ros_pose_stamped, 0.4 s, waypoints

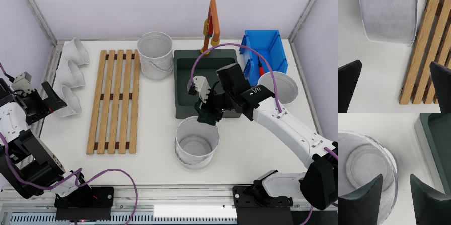R 243 -97 171, 23 67 -71, 94 -34 -2, 36. L 294 432 133, 67 -13 -73, 25 -89 38, 87. Camera -171 1 943, 48 1 -88, 0 -100 -1
right_pose: {position: {x: 0.2433, y: -0.0970, z: 0.1711}, orientation: {x: -0.760, y: -0.526, z: -0.308, w: 0.227}}
right_gripper: {position: 0.0360}
left_pose: {position: {x: 0.2937, y: 0.4316, z: 0.1332}, orientation: {x: 0.912, y: 0.188, z: 0.337, w: 0.139}}
left_gripper: {position: 0.0867}

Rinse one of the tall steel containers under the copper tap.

right_pose: {position: {x: 0.2410, y: -0.0968, z: 0.1502}, orientation: {x: -0.763, y: -0.529, z: -0.300, w: 0.221}}
right_gripper: {position: 0.0366}
left_pose: {position: {x: 0.2945, y: 0.4336, z: 0.1386}, orientation: {x: 0.911, y: 0.187, z: 0.340, w: 0.141}}
left_gripper: {position: 0.0872}
